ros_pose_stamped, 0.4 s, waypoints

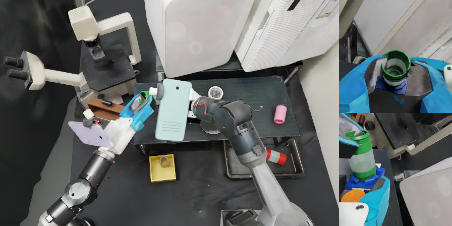R 383 -50 266, 56 48 -67, 82 -20 54, 63. L 373 16 299, 87 -49 -6, -34 -69 64, 33. Camera 57 -44 910, 40 -2 -92, -5 -100 0
right_pose: {position: {x: 0.3828, y: -0.0503, z: 0.2662}, orientation: {x: 0.661, y: 0.633, z: 0.403, w: 0.021}}
right_gripper: {position: 0.0629}
left_pose: {position: {x: 0.3732, y: 0.0161, z: 0.2992}, orientation: {x: 0.725, y: 0.065, z: 0.565, w: 0.389}}
left_gripper: {position: 0.0333}

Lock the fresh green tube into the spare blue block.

right_pose: {position: {x: 0.3782, y: -0.0477, z: 0.2686}, orientation: {x: 0.658, y: 0.637, z: 0.401, w: 0.013}}
right_gripper: {position: 0.0218}
left_pose: {position: {x: 0.3697, y: 0.0174, z: 0.3025}, orientation: {x: 0.724, y: 0.044, z: 0.576, w: 0.378}}
left_gripper: {position: 0.0000}
